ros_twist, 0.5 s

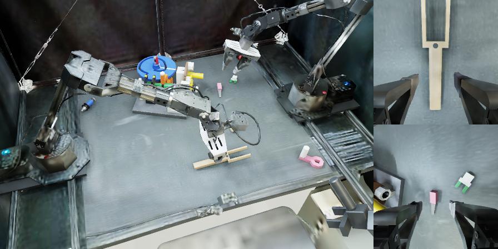R 200 -225 84, 12 40 -91, -16 -90 -41, 42. L -161 -30 55, -1 -23 -97, -100 4 0, 46. Camera -712 228 864, 64 -19 -74, -29 -96 0

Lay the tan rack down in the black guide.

right_twist: {linear: {x: 0.040, y: -0.055, z: -0.015}, angular: {x: -0.24, y: 0.48, z: -0.46}}
right_gripper: {position: 0.042}
left_twist: {linear: {x: -0.001, y: -0.001, z: -0.001}, angular: {x: 0.00, y: 0.00, z: 0.00}}
left_gripper: {position: 0.046}
